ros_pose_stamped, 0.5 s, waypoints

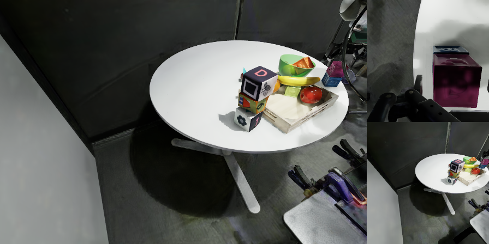R 551 -404 96, 0 2 -100, 60 80 1, 84. Camera 148 550 571, 65 -25 -71, -43 -90 -8
pose: {position: {x: 0.5507, y: -0.4038, z: 0.0962}, orientation: {x: -0.318, y: -0.948, z: -0.007, w: 0.004}}
gripper: {position: 0.0842}

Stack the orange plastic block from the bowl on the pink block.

pose: {position: {x: 0.5624, y: -0.3611, z: 0.1678}, orientation: {x: -0.197, y: -0.979, z: -0.041, w: -0.016}}
gripper: {position: 0.0882}
